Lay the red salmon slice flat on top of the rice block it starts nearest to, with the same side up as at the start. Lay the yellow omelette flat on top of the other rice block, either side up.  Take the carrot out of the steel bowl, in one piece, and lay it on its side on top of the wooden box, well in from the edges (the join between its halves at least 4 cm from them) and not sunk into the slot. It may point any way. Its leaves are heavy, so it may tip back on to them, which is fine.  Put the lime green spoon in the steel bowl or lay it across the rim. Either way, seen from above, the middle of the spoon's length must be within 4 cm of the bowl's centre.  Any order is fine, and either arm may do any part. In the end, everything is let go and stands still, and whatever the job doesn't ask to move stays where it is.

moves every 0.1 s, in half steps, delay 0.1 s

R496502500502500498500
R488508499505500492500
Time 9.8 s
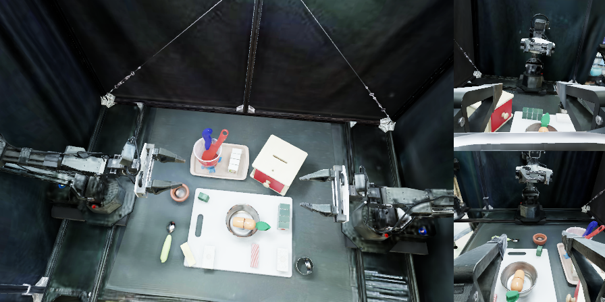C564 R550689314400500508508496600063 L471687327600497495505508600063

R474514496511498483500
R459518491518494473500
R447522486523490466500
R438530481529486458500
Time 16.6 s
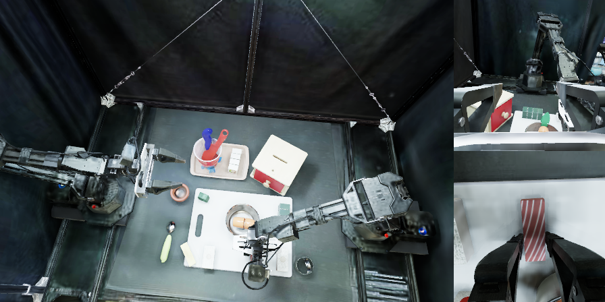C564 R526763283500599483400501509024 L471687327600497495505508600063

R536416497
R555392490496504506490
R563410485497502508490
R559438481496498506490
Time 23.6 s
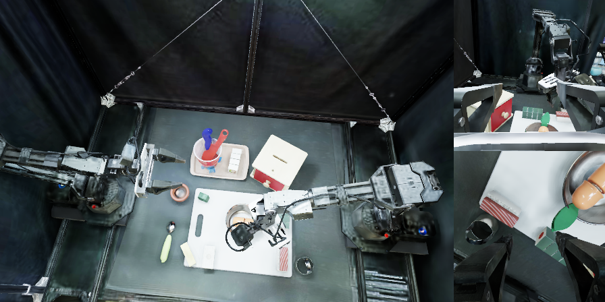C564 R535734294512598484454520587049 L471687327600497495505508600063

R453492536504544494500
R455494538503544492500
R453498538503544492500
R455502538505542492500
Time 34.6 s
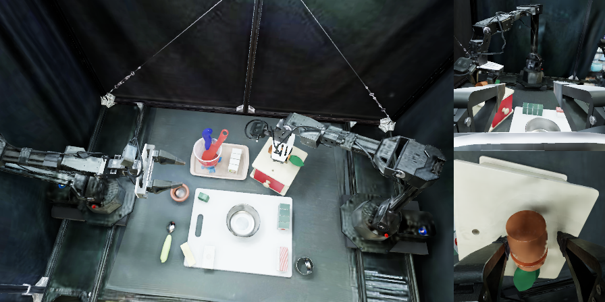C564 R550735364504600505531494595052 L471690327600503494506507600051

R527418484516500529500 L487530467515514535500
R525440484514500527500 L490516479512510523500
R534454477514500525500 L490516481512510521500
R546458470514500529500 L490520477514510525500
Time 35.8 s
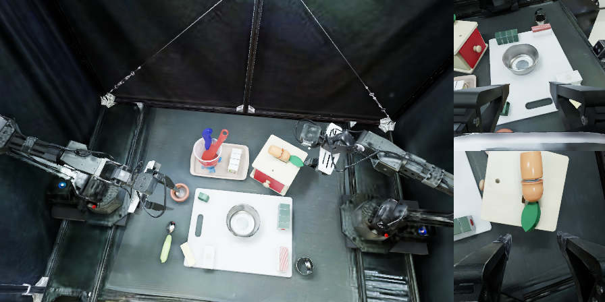C564 R567713352465590527534486593052 L464710313578560481532490594046

R496502500 L488532469521520533500
R498504498 L490532473521520533500
R496502500 L490532473521520533500
R496502500 L490530473518518531500
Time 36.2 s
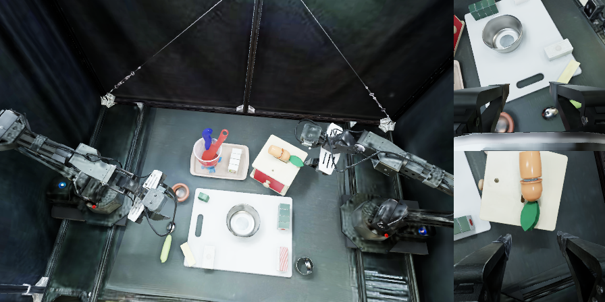C564 R567713352465590527535486593052 L462717308560578481545486588046

R496504498 L488530471518520531500
R496502500 L488530471520522531500
R496502498 L490530471520522529500
R496502500 L490530471520522529500
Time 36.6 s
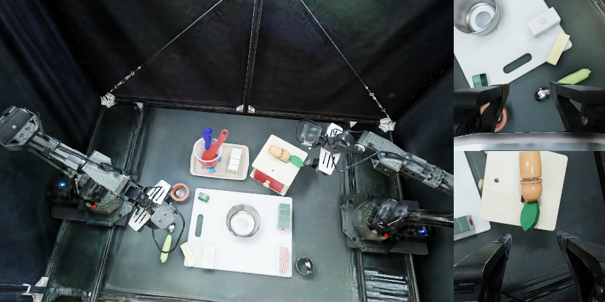C564 R567713352465590527535486593052 L459725304540590486559486580046

R496502498 L490530473520522529500
R496502498 L488530473520520529500
R496504500 L488530473520522529500
R496504500 L488530473522522528500
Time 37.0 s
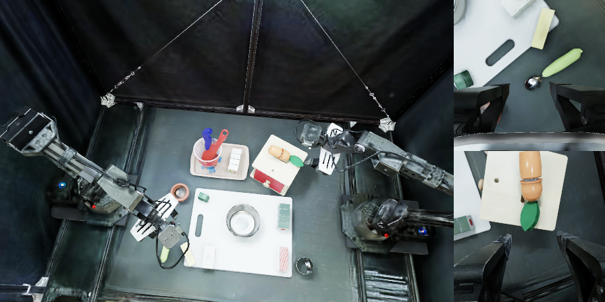C564 R567713352465590527535486593052 L457732299521598495571489569046

R496504498 L490528473522522528500
R496504498 L495514482513516517500
R496502500 L495512484511514515500
R496504500 L497512484511512513500
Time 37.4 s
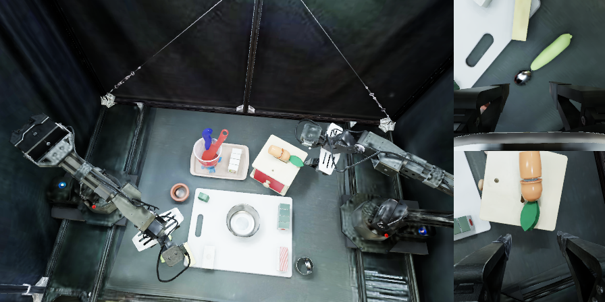C564 R567713352465590527535486593052 L455738295504600505580494559046

R496504498 L495512482511512515500
R496504498 L497504486507510510500
R496502498 L499502490507508508500
R496502498 L499500490507508508500
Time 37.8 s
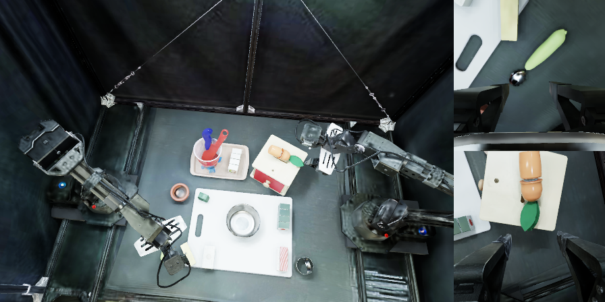C564 R567713352465590527535486593052 L454742293496599511584497554046

R496502500 L497502488507510508500
R496502500 L499502488507510508500
L499502488507510508500
R496502500 L499498490504508506500
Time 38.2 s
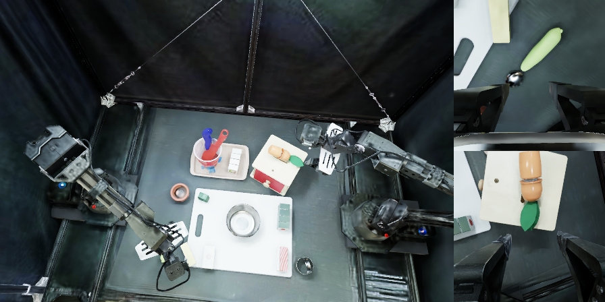C564 R567713352465590527535486593052 L453744292490598517587500549046

R498504500 L501492492
R496502498 L504490496
L502490496
L502488498
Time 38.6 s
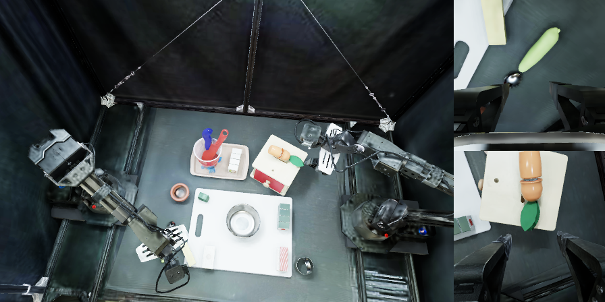C564 R567713352465590527535486593052 L453745291488597519588502547046

L504488498
L504488498
L502488498
L502488496
L502488496
L502488496
L504488498
L502488498
L502490498
L502490498
L502490496
L502488496
L502488496
L504490498
L504490498
L504488498
L504488498
L504490498
L523494484
L546498470
L561510461
L567520459
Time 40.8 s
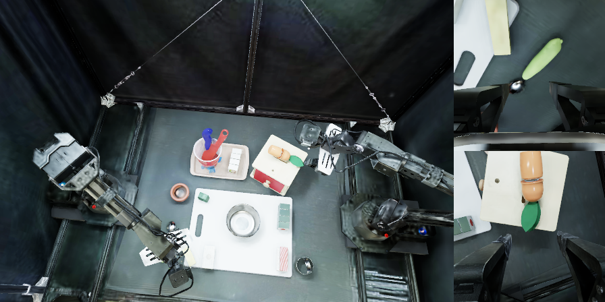C564 R567714352465590527535486593052 L457746288488598519588502547046

L550514472
L548514474
L552518472
L539532483
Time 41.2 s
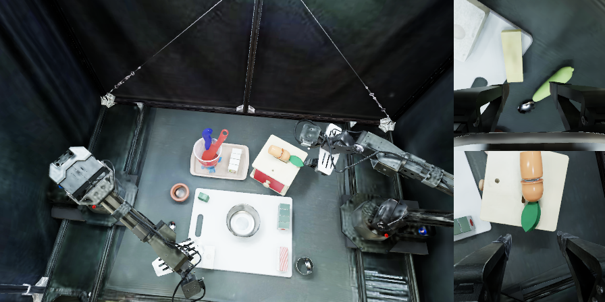C564 R567714352465590527535486593052 L465751282488597519589502546046

L518540497
L506540506
L501538512
L499530512
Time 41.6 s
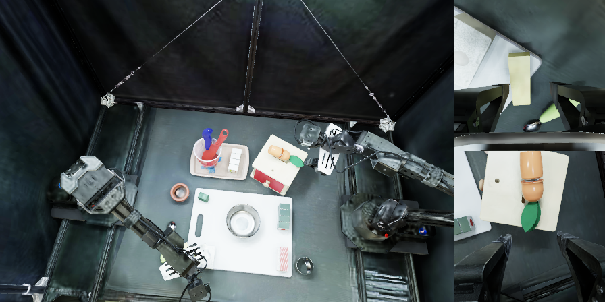C564 R567714352465590527535486593052 L469758280489598518589501546046

L497524512
L497516510
L499516508
L499518508
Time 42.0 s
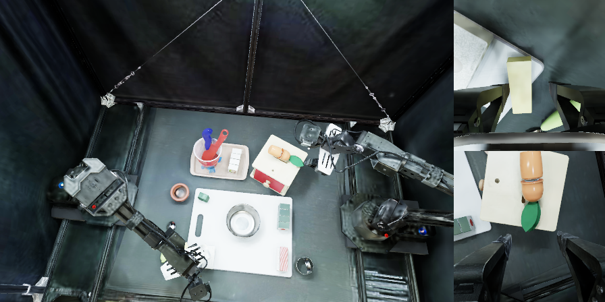C564 R567714352465590527535486593052 L469762280489598518589501546045

L497520508
L497520508
L497522510
L497520508500498500466
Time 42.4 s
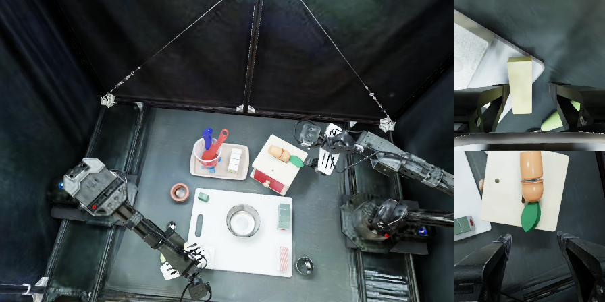C564 R567714352465590527535486593052 L469762280490598518588501547044

L497520510500498500466
L489520509500498502479
L484518503500500504489
L482518505500498504489
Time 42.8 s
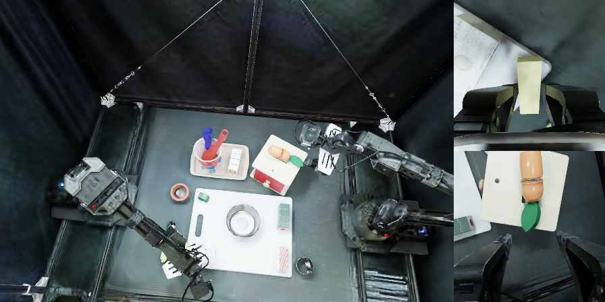C564 R567714352465590527535486593052 L471762281492598518588499547023

L486516503500498504489
L488486501500502504490
L492456497500506504490
L498446496500520504490
L513434491496536498490
L531436492494542494490
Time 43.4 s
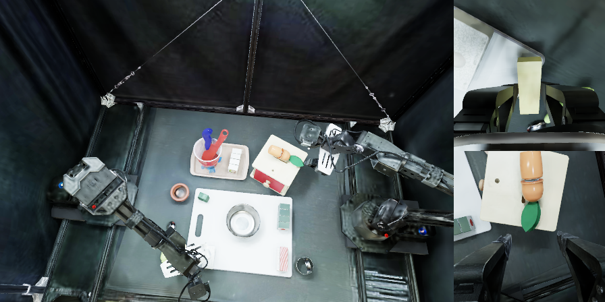C564 R567714352465590527535486593052 L469759281488597520592503539023

L543440489495544492490
L547450490496540494490
L546458492496534494490
L538470497498528494490
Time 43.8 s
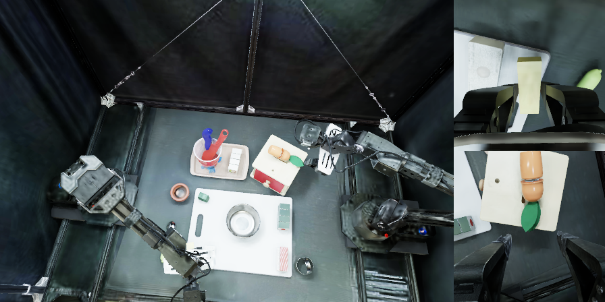C564 R567714352465590527535486593052 L475753279494598520599503513023

L528478500498516496490
L524482502500512496490
L522484502500512498490
L524484500500514498490
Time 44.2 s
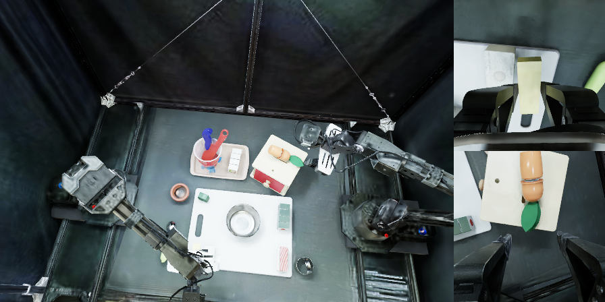C564 R567714352465590527535486593052 L479751279498598520600502500023

L524484502498512498490
L524486502498512496490
L524486502500510496490
L518484501498506496490
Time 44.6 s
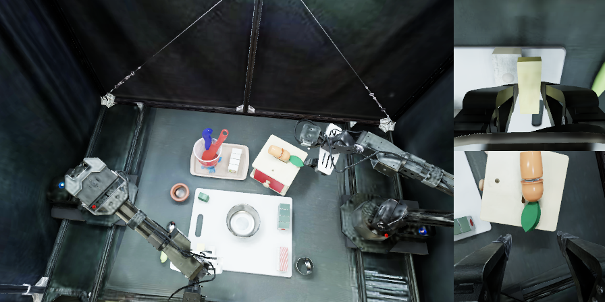C564 R567714352465590527535486593052 L482751278499598521600503491023

L512484501
L508484503
L506484502
L506484502
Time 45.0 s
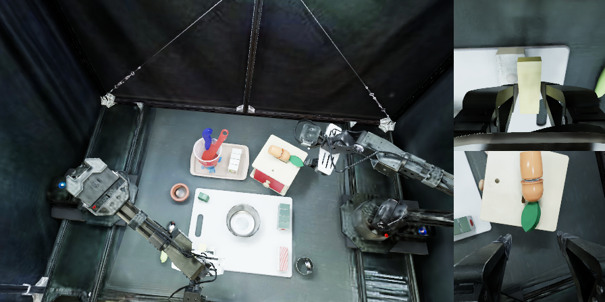C564 R567714352465590527535486593052 L483751278499598521599503489023

L506484502
L506484502
L506484502
L506484502
L506484504
L508484501
L506484502
L506484500
L504486500
L506486500
L524494500
L540504503
L533516508
L515520507
L504518502
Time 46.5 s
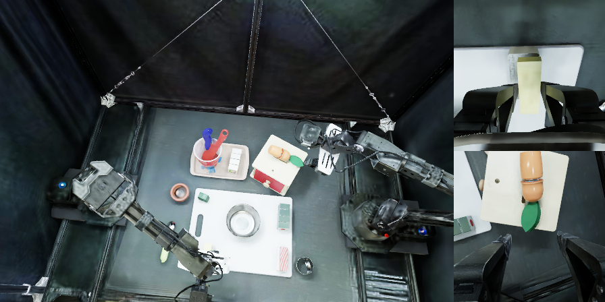C564 R567714352465590527535486593052 L487753279500598520599502489023

L498518502
L494516506
L494512504
L494508506
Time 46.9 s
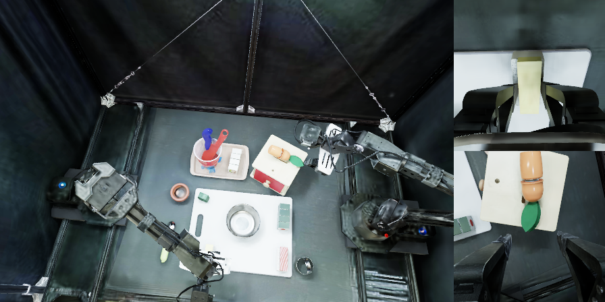C564 R567714352465590527535486593052 L488756278501598519599501489023

L496510506
L496508504502500500518
L494510506502498500518
L494508506502498502513
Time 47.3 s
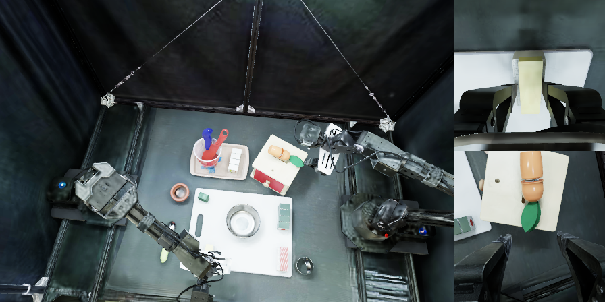C564 R567714352465590527535486593052 L489756278502598519599500488032

L488508505
L490508505
L492508505
L490508505
L494476500
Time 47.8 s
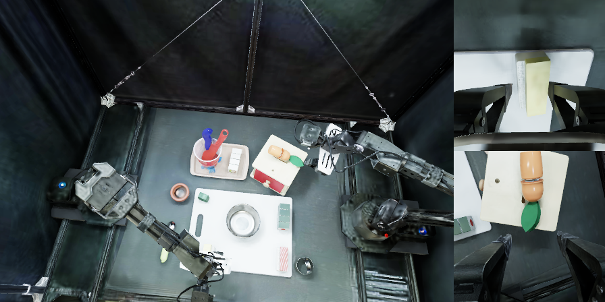C564 R567714352465590527535486593052 L489756278502598520599500488039

L494446498
L470440502502500500510
L446440506500500496510
L424448506500502496505
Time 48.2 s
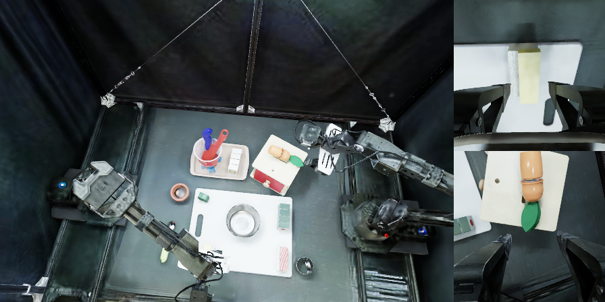C564 R567714352465590527535486593052 L485751280499598522599503490046

L446464504
L445480510
L431490517502502498500
L419490518
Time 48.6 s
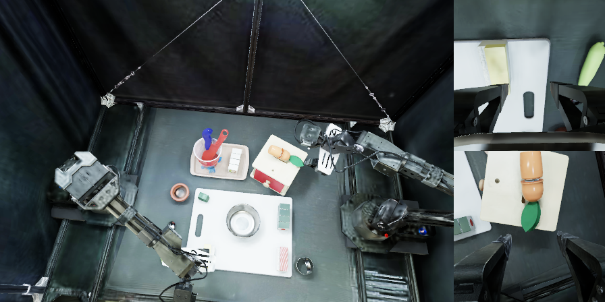C564 R567714352465590527535486593052 L475748281500597523599503489048

L435490511
L443494512502504498500
L447496516502504498500
L447498514
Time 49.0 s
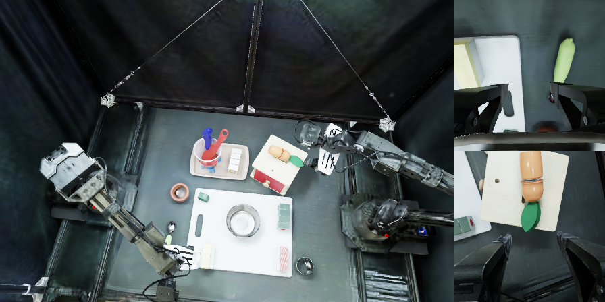C564 R567714352465590527535486593052 L464748283500597524599503487048

L453498510500504498500
L461498511
L469498510
L475498508502502498500
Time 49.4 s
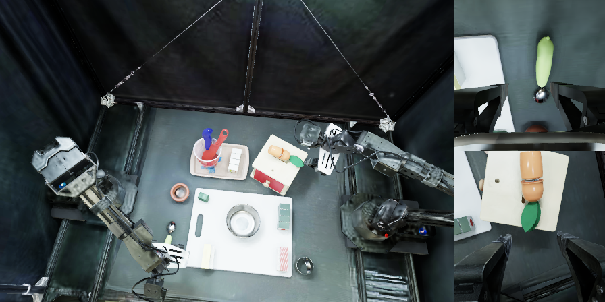C564 R567714352465590527535486593052 L457748284501597524599503485048

L477498508
L476498506
L479498508
L479498508500502498500
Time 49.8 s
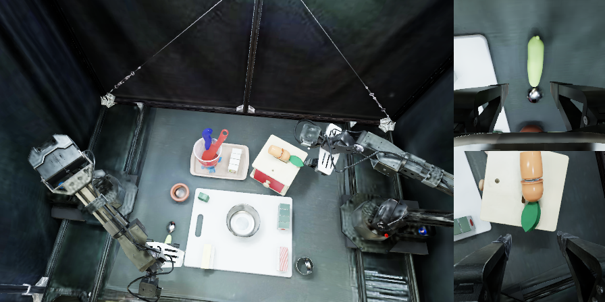C564 R567714352465590527535486593052 L454749285502597525599502484048

L482498505
L488496503
L492496505
L494496506
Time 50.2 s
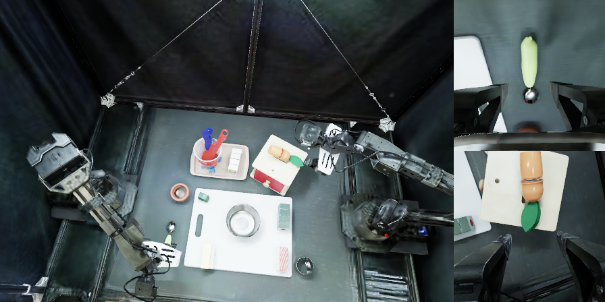C564 R567714352465590527535486593052 L452749285503597525598502483048

L494496504
L494496504
L494496504
L494496504
L494496504
L494496504
L496496504
L496496504
L494496504
L494496504
L495524508
L493550513
L493562515
L493560515
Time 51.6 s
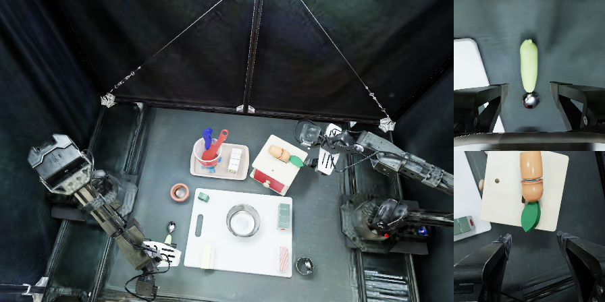C564 R567714352465590527535486593052 L452753286504597524598501482048

L493548515
L495538514
L495530516
L495526514
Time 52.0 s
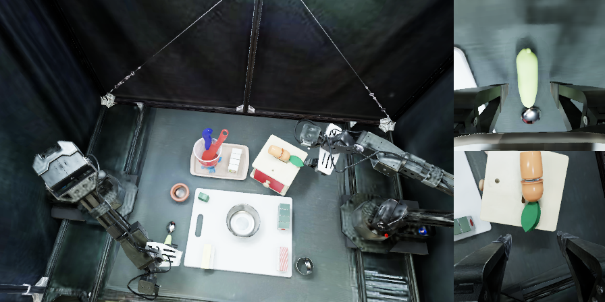C564 R567714352465590527535486593052 L451761286504597524598501482048

L495522514
L495520512
L495514512
L495516512
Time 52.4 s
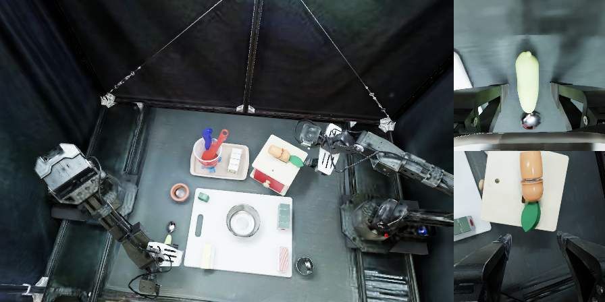C564 R567714352465590527535486593052 L451763287504597524598500482048

L495516512502498502460
L493514513502496502460
L495510514502496500473
L500500500500500500490
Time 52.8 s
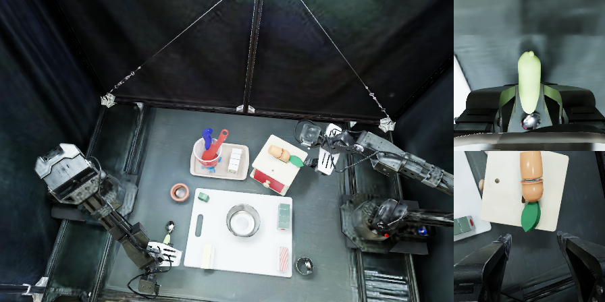C564 R567714352465590527535486593052 L451763287503597524598502482019

L500500500500500500490
L498502502500500500490
hold
L498478500
L500456496498502500490
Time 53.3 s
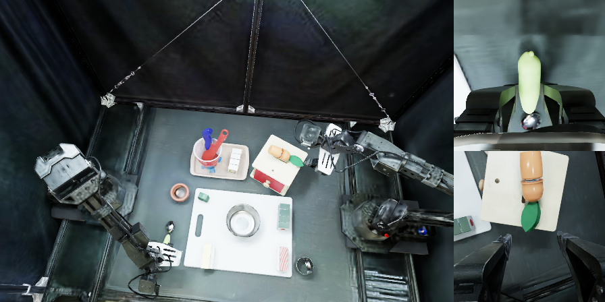C564 R567714352465590527535486593052 L451763287503597525598502482019

L532436500488498503490
L567428505478490506490
L583434514476484506490
L581442516476486504490
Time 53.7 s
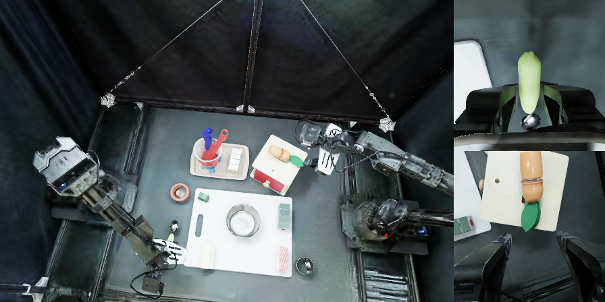C564 R567714352465590527535486593052 L457755287499598518598504483019

L573450510478488504490
L573452508478490502490
L575456510478492502490
L573460512478492502490
